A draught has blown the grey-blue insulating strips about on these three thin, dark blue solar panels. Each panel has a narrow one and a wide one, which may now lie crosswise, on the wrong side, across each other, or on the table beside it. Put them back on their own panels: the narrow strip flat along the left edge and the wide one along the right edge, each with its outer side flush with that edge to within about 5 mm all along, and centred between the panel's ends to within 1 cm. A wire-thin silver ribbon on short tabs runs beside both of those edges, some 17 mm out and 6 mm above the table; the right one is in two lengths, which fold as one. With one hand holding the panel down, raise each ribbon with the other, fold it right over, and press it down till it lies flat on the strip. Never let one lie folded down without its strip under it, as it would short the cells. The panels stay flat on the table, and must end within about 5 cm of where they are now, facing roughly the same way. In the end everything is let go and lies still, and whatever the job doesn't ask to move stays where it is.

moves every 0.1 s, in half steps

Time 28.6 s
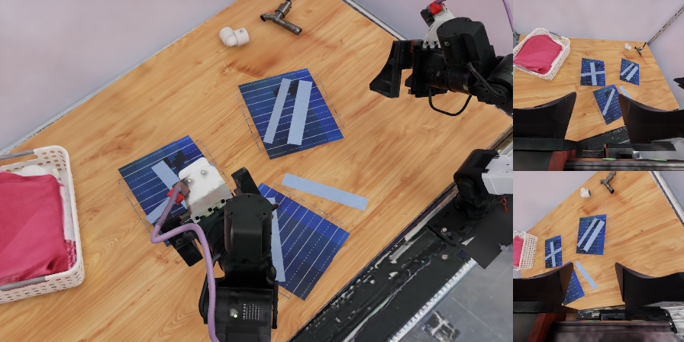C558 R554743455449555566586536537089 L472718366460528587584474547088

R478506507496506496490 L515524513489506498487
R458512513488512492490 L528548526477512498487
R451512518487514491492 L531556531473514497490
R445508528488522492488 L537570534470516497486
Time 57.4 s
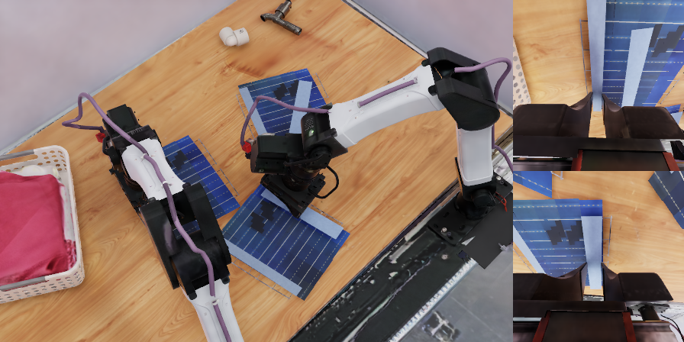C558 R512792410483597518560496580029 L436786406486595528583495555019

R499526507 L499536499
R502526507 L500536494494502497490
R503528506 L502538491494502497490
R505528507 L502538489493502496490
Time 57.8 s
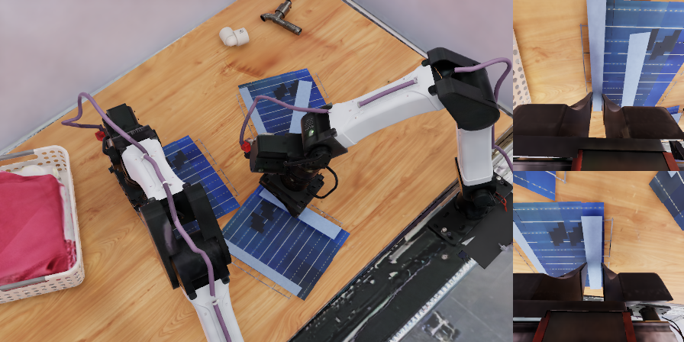C558 R511792410482597517560497580029 L436786407486594530583495555019

R505528507500496494490 L502538489493502496490
R507528507500496494490 L504538487491502498490
R507528507500496494490 L504538487491502498490
R509528505500498494490 L504534487491502498490
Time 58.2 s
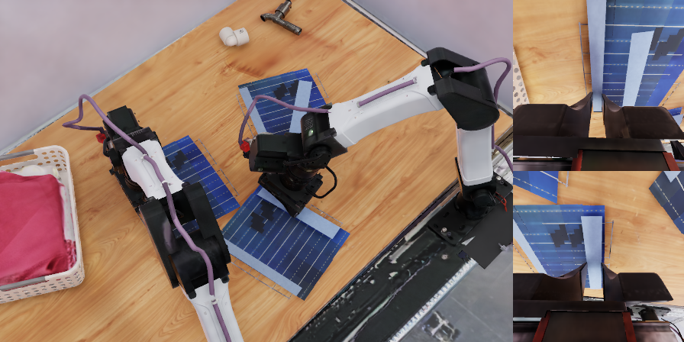C558 R510793410481597518559497581029 L436789406487595528583496555019

R511526502498498493490 L502524491494502497490
R510518501500498494490 L500508497
R504506498
hold
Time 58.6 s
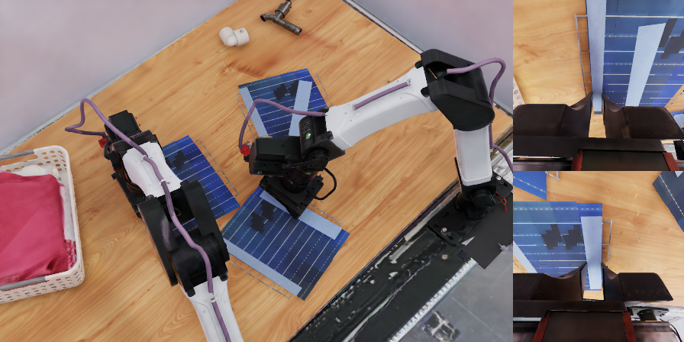C558 R511795411483597518558495581029 L436791406488596526584496554019

hold
R501500499499500499514 L499500501
R501500499499500499510 L497502500
R501500499499500499507 L499502501500498500514
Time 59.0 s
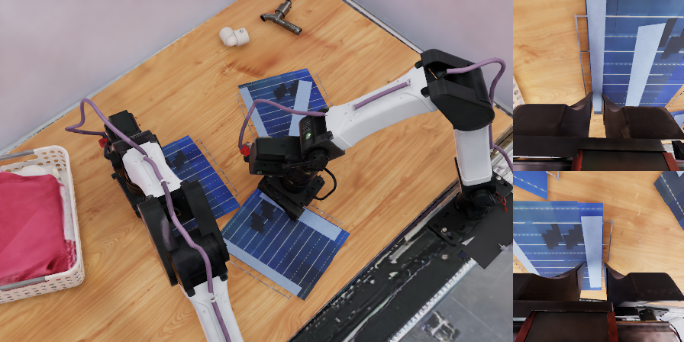C558 R511795411483597517558496581039 L436791406488596526584496554019

R503498500 L499502501500498500510
R500480500500502506500 L500502500500498500508
R497462500500502508500 L506500503
R496444502501502514500 L504480504504500501500
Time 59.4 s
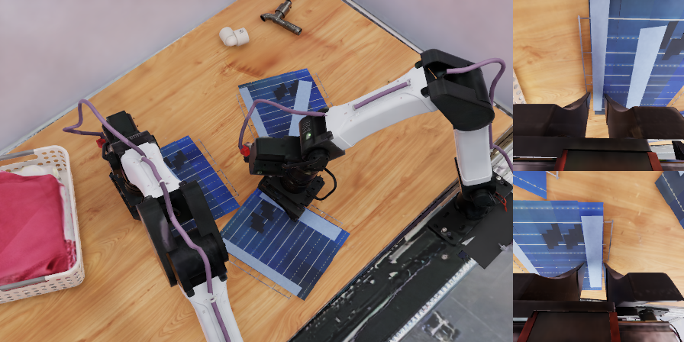C558 R511795411483597517558496581038 L435791405487596527584496555029

R493426502501502520500 L504460504507500504500
R496420529499516518512 L503444506512500505500
R500424557499532513512 L500426506515500508500
R504446558500532506509 L500426506516500506500
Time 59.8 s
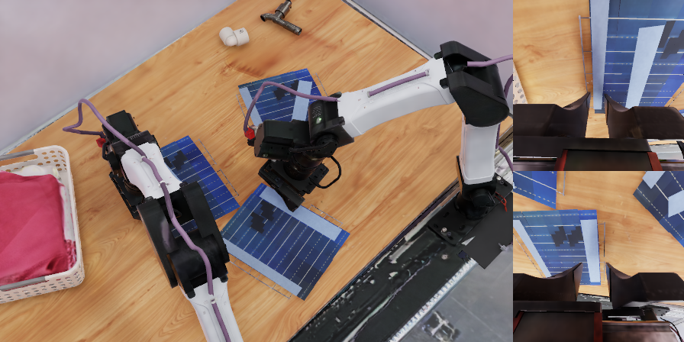C558 R511788415479596518563500577049 L435789405486595528584496554029

R503456568500540503513 L506426511515498508512
R499458569499542504512 L515438513512496505512
R497460560500536506509 L518452513507496504509
R496462572502542504500 L523456516507494504513
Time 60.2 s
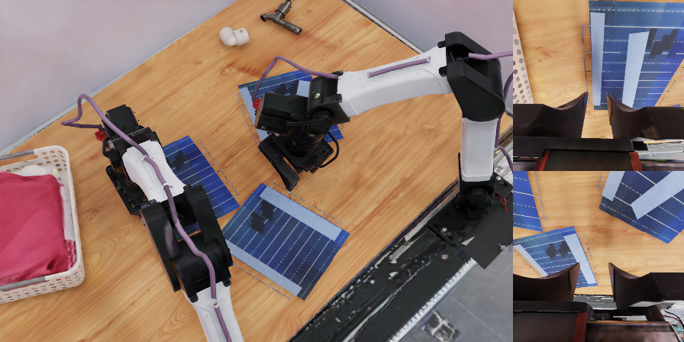C558 R512785426483597520576500565061 L436785407485594531584495554042

R499468578503544503500 L529452521509492505512
R497470565503538503500 L524452519509492505509
R499478575504544501500 L524452522509492505513
R502486581503546497500 L522450523512490505513
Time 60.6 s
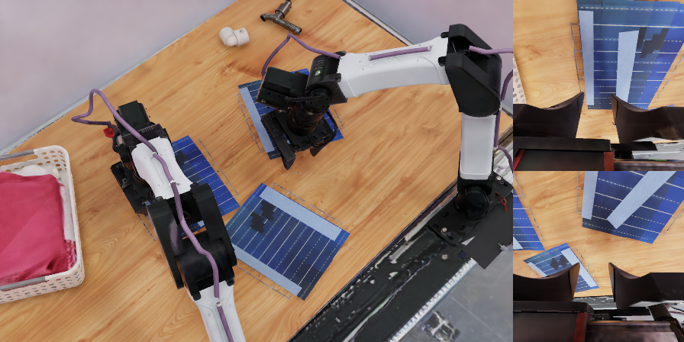C558 R512783436486597521587501550061 L440785408484594531583496555060

R502486569504540498500 L518450522512490505509
R504486579504544498500 L522450526512490505500
R507484582504546498500 L523450529513490506500
R502484569504538498500 L518450527513492506500
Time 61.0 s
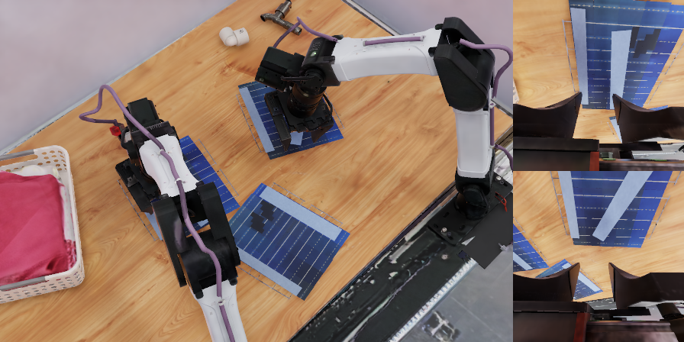C558 R513783448492597522595501532061 L444785410483594531582496557065

R504488579504542498500 L518450530513492506500
R507490582504544496500 L519450533515490508500
R505488569504540496500 L514450532515490508500
R505492578506544497500 L517452535515490508500
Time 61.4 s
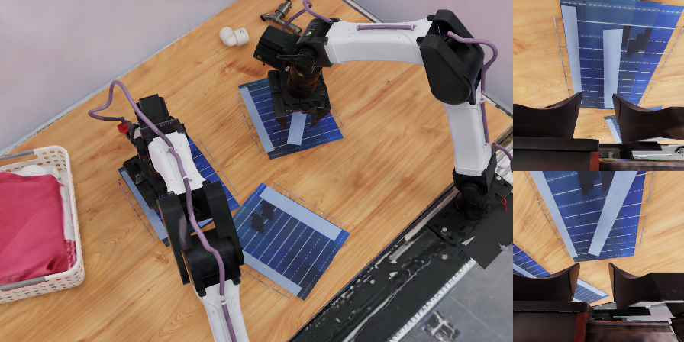C558 R513783459497597523599500514061 L447785411482593531581496559065

R509494579504546496500 L520456537515490508500
R507494566504540496500 L513456536515490508500
R509502568504540496500 L512462535516490506500
R511506556504536496500 L509468532516490506500
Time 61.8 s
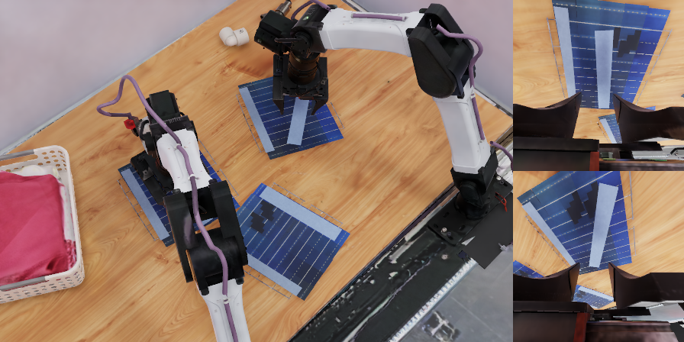C558 R514785469503598522600498496061 L450784414480593532580496560065

R508508553504534496500 L506472529515490508500
R506504546506532497500 L506476527513492506500
R504506534507524495500 L505486521509494505500
R504506520507516495500 L505494515507494504500
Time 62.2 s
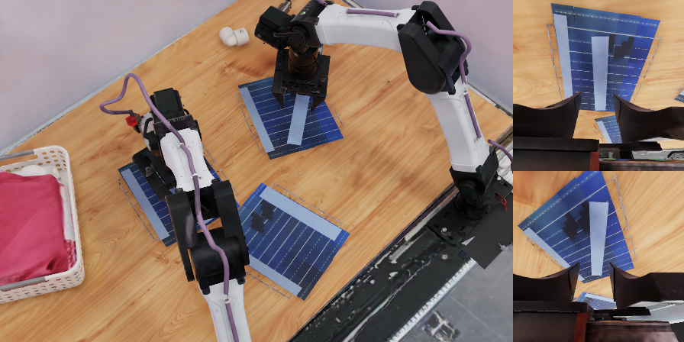C558 R515789475506598520599497484061 L451784416478591535579496561065

R502506513506510497500 L502502513506496503500
R501506511506506497500 L502508510
R501508511506506497500 L503512506501496501500
R501512511506506497500 L503516506
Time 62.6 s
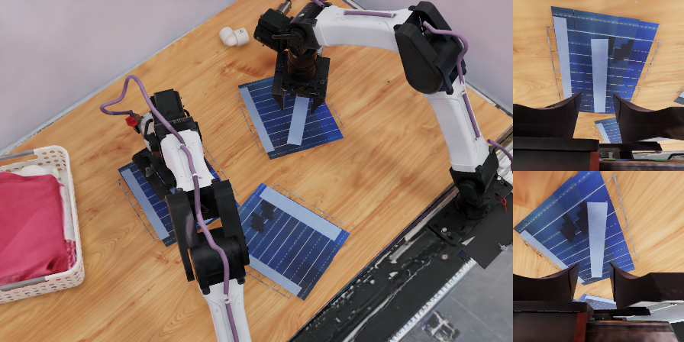C558 R515791475508598520598496483061 L450785417478591536579495562065

R501514511506506497500 L504518504
R501510511506506497500 L504516504
R502506510506506497500 L504510504
R503502508506506497500 L503504506
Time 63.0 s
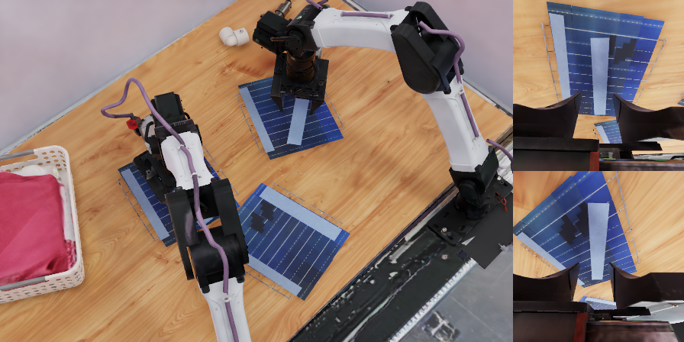C558 R515792475508598519598495483061 L450787416478591535579495562065

R503500508506506497500 L503500506
R503498508507506498500 L504500504
R503498508506504497500 L504500504
R503498506 L504500504
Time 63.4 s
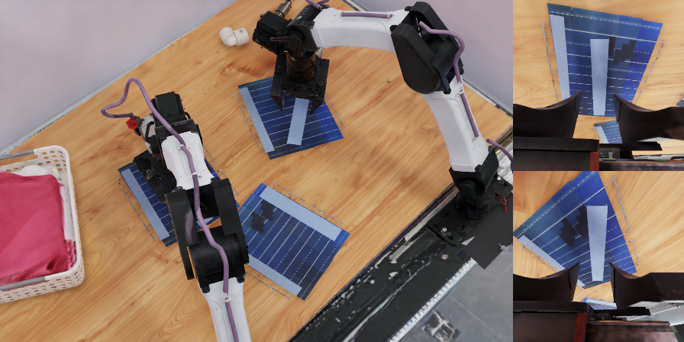C558 R515792476509597521598495481061 L451787417477591536578495562065

L503500503
hold
hold
hold
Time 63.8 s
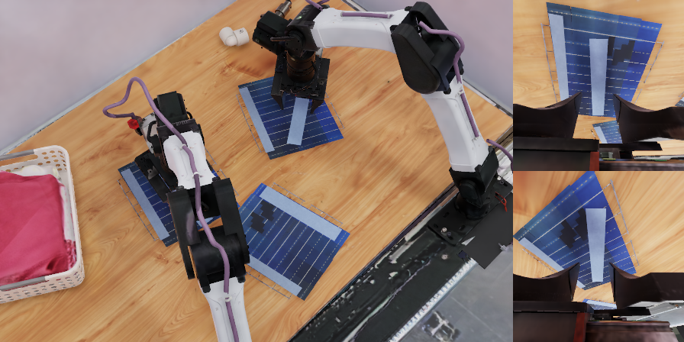C558 R515792477510597522598495480061 L451787417476591535577495563065

hold
R504504498 L501510501
R510508498 L503520503
R510514498 L504526501
R508518497 L504528498
R503516500 L503524500
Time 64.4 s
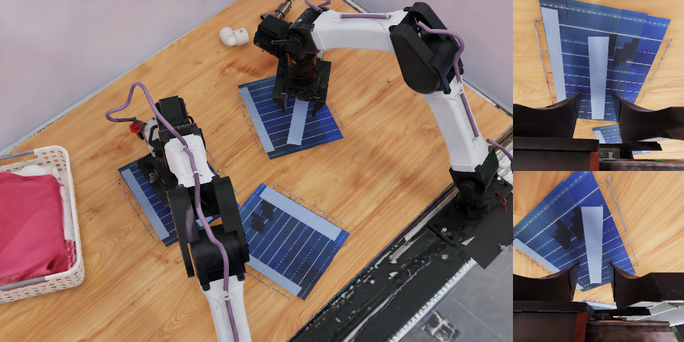C558 R516794476511597521598493480061 L451791417477591535577496563065

R500518503 L500520503
R500520503 L500522503
R501524501 L501528501
R501526501 L501528501
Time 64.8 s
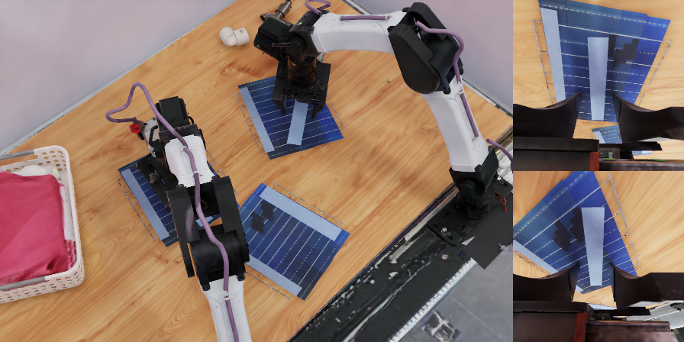C558 R516796476510597522598494480061 L451791417476591535577496563065

R501528501 L501528501
R501526501 L501528501
R503526500 L501528501
R501526501 L501528501
R501526501 L501528501
R501526501500500500460 L501528501499500499460
R501526501500500500460 L501528501499502499460
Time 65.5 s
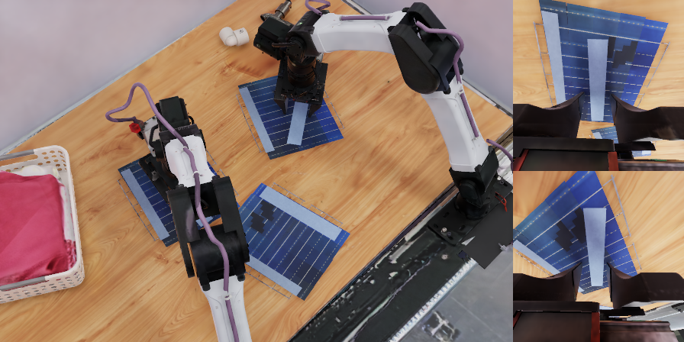C558 R516796476509597523598495480040 L451791418476590537577495563041

R507524498499500499469 L503526497497502500467
R506524497497500500491 L507526490494502497491
R506522497497500500491 L507524490494502497491
R506520497499500499491 L507522490494502497491
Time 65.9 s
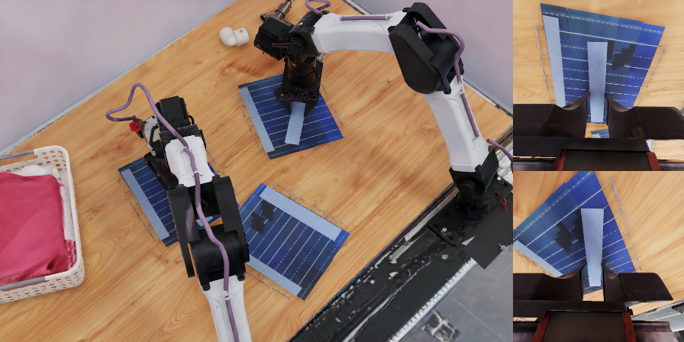C558 R516796477509597523598496480029 L451791418475589537577495563029

R504496498500500503490 L505496491499502499490
R500470500503500508490 L504470496503502500490
R499452501506500511490 L504450496507502501490
R497432503508500515490 L504432498511502502490
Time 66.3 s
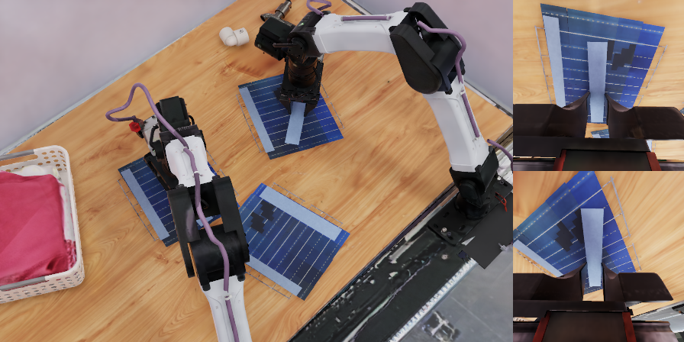C558 R516795476508597524598496480029 L451791418475589538577495563029

R507426507508486512490 L513426506510504501490
R516422512505472510490 L522418515507508501490
R526432516503458506490 L533416530506510500490
R533448517501448501490 L539412541506512500490
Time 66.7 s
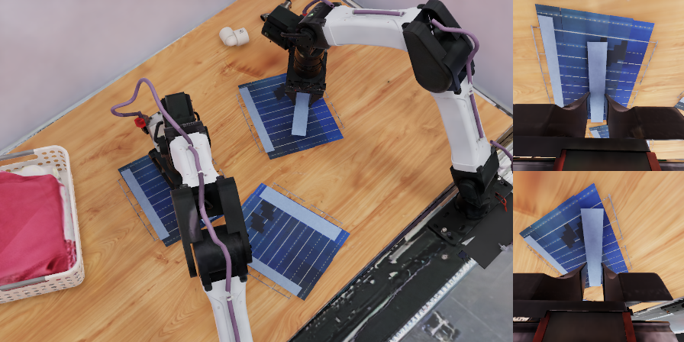C558 R518790479505596527599498489029 L454787421476589539579495561029

R536462511497442500490 L543424545503512500490
R531468507497440500490 L544450535496512499490
R524470509497438503490 L544476523490512496490
R519472509500440506490 L539484517489510498490
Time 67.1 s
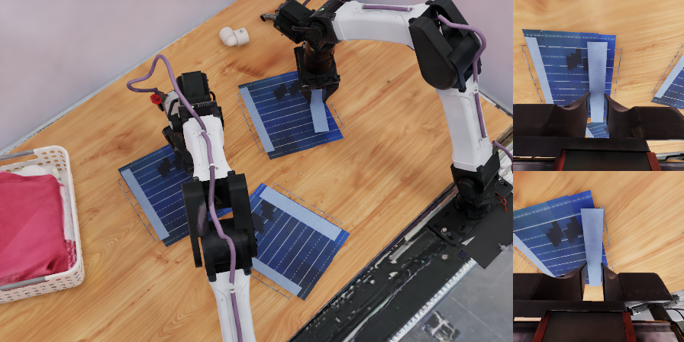C558 R526791480504597524599492513029 L460784429479589541583495555029

R509470508500450508490 L527478509491506498490
R499474504502466510490 L516476503
R489478503502478513490 L507478498
R486482501502486513490 L500480497
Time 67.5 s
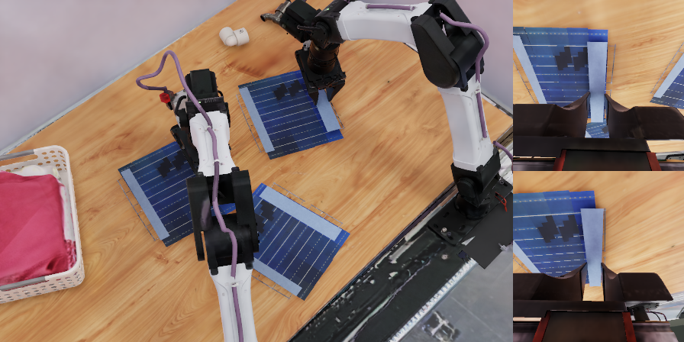C558 R528792481503597523596491527029 L463786430480590538584496554029

R484484499501490511490 L500484497499500499490
R485486502501492511490 L500492497
R486490501501492511490 L500496497
R486494501499492510490 L499494499
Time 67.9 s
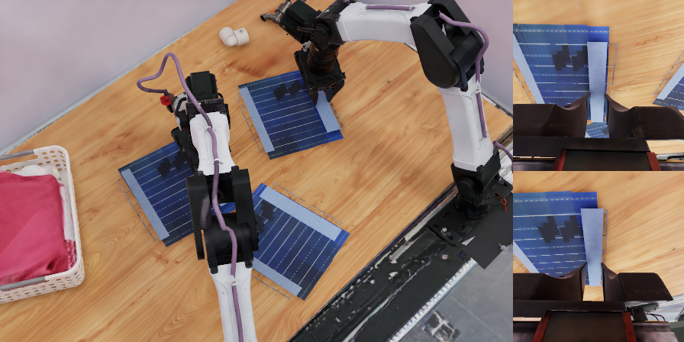C558 R528793481501597524596492528029 L463788429480591537584497554029

R489494498499494510490 L500488500
R487490499499494510490 L499484501
R489490498498494509490 L499480501
R489488498498494509490 L499480501
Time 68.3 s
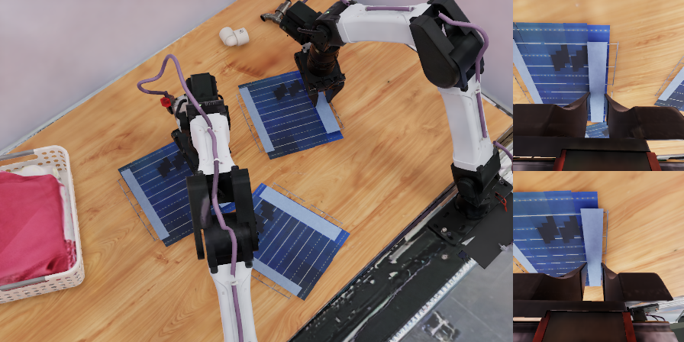C558 R527793481501597524596492528029 L463789429480591537584497554029

R489488498498494509490 L499478501
R489488498498494509490 L499480501
R490488499499496507490 L499480501
R492488500500498506490 L499480501
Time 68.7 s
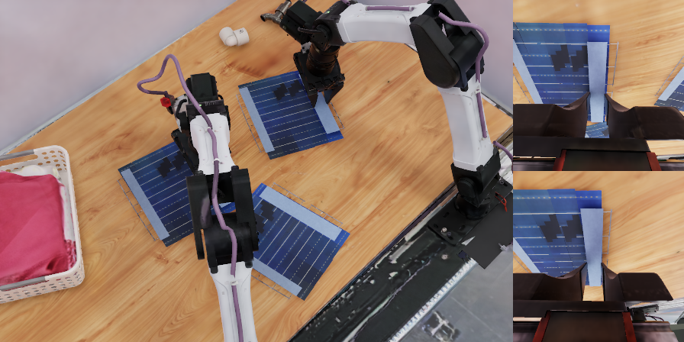C558 R527793480499597522595494530029 L463789429480591537584497554029

R493488502 L499480501
R496488502 L501480501
R497488503 L501480501
R497488503 L502480504
